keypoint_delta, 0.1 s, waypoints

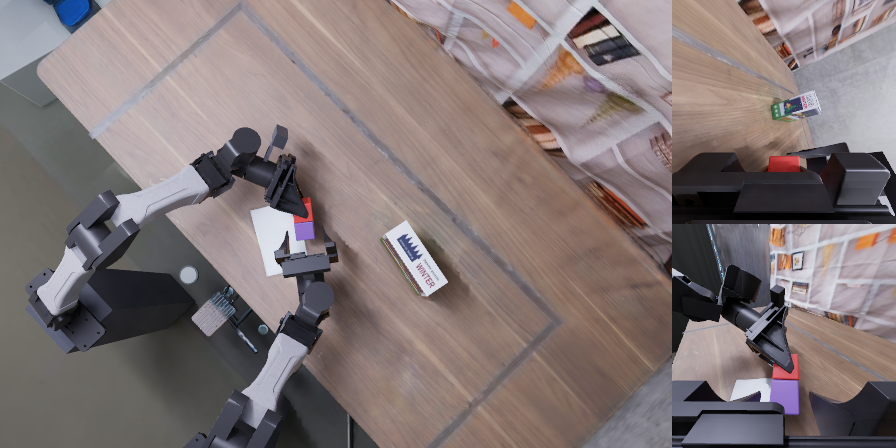R -59 1357 115, -14 22 96, 99 -2 15, 73. L -66 1351 165, 90 25 -35, 8 -89 -45, 38. Camera 1437, 0 99 10, 100 0 0

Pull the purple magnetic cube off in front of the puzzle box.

R499508512498506498498512498 L501498501496534517502466482
